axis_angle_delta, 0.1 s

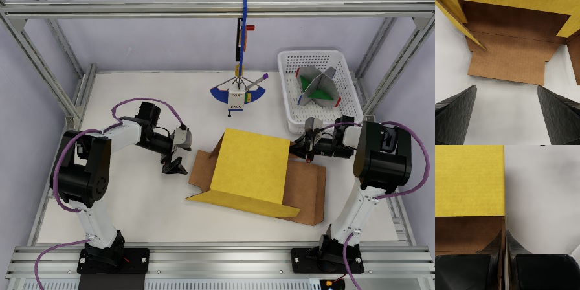R 348 -222 70, 24 96 -17, 97 -24 -1, 3. L 307 107 67, -7 -84 -54, -100 7 1, 83. Camera -167 1 954, 51 1 -86, 0 -100 -1

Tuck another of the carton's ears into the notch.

right position: 0.0 0.1 -0.5; rotation: -0.65 0.73 0.18 1.0; gripper: 0.0
left position: -3.7 2.0 0.1; rotation: 0.13 0.09 0.99 3.1; gripper: 8.4
